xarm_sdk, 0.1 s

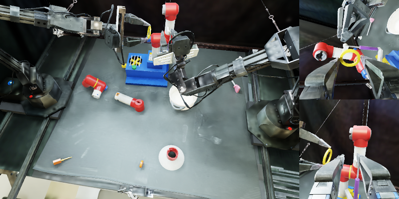R 160 -24 292, 90 37 24, 37 -93 3, 25. L 168 53 280, 22 -95 -21, -40 11 -91, 44. Camera -426 -59 777, 53 9 -84, 15 -99 -2
right.set_servo_cartesian([160.1, -24.5, 291.5, 8.2, -76.0, -166.1])
right.set_gripper_position(340)
left.set_servo_cartesian([167.7, 52.7, 279.7, -103.3, -21.0, -162.0])
left.set_gripper_position(595)

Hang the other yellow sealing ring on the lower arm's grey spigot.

right.set_servo_cartesian([160.1, -24.4, 291.6, 8.1, -76.0, -166.0])
right.set_gripper_position(358)
left.set_servo_cartesian([205.0, 45.0, 321.2, -94.2, -6.4, -167.8])
left.set_gripper_position(542)
